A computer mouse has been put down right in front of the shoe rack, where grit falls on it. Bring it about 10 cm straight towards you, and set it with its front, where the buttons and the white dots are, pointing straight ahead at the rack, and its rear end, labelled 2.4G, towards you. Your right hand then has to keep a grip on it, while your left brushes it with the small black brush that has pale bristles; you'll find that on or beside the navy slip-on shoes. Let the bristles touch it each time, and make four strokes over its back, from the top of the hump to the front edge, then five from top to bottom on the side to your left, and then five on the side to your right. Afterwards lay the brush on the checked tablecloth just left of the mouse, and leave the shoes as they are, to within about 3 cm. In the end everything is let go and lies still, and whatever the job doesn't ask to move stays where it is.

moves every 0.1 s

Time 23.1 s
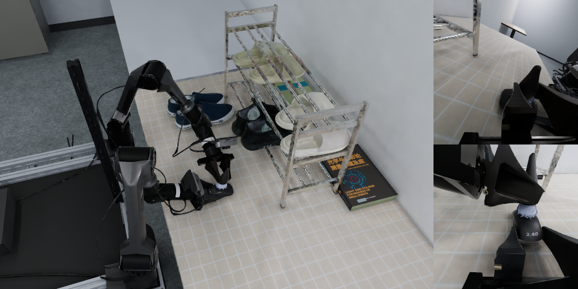C545 R500753440587541529531500405051 L509739442535535413418468453035

L521513509510490488490
L527522511508489494490
L532532512506489497490
L516508507504494502490
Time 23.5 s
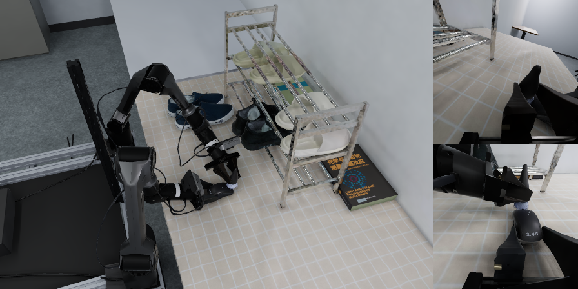C545 R500753440587541529531500405051 L519743445551536422421482441035

L498479503503499506490
L463471492491514525490
L437473482479527540490
L450501485482522536490
